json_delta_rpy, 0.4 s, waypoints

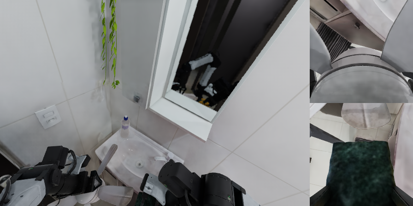R 102 -97 259, 20 43 -88, 74 -65 -15, 57. L 269 97 156, 5 -52 -85, -27 -83 49, 93. Camera 48 23 763, 67 -42 -61, -39 -90 19

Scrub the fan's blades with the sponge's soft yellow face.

{"right": {"position": {"x": 6.9, "y": -0.8, "z": 7.6}, "rotation": {"roll": 0.7, "pitch": -3.3, "yaw": 0.0}, "grip": 0.43}, "left": {"position": {"x": 0.0, "y": 0.1, "z": -0.1}, "rotation": {"roll": 0.1, "pitch": 0.0, "yaw": 0.0}, "grip": 0.76}}
